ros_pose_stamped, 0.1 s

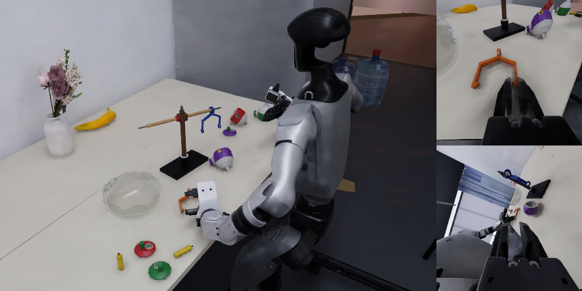R 209 -151 136, 38 92 -8, 36 -22 -91, 17. L 205 222 20, 64 -65 -42, -71 -70 0, 8. Camera -264 889 718, 46 -72 -52, -84 -54 0
right_pose: {position: {x: 0.2086, y: -0.1508, z: 0.1357}, orientation: {x: -0.733, y: -0.012, z: -0.272, w: 0.623}}
right_gripper: {position: 0.0171}
left_pose: {position: {x: 0.2055, y: 0.2216, z: 0.0203}, orientation: {x: 0.775, y: -0.326, z: 0.499, w: 0.208}}
left_gripper: {position: 0.0083}

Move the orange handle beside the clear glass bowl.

right_pose: {position: {x: 0.2084, y: -0.1506, z: 0.1356}, orientation: {x: -0.733, y: -0.011, z: -0.272, w: 0.624}}
right_gripper: {position: 0.0167}
left_pose: {position: {x: 0.2057, y: 0.2251, z: 0.0198}, orientation: {x: 0.777, y: -0.328, z: 0.498, w: 0.203}}
left_gripper: {position: 0.0000}
